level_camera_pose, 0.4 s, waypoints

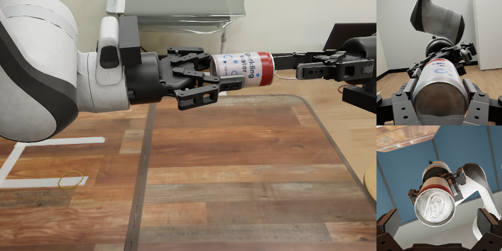R 151 207 461, -99 0 -16, 16 -26 -95, 85. L 58 206 451, 99 0 16, 16 15 -98, 50. Camera 465, -1 56 83, 100 2 0
R538552365401500484516474405085 L515551363599500516516515402050

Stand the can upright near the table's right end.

R524552364401500484516473405085 L514551362599500516516515402010
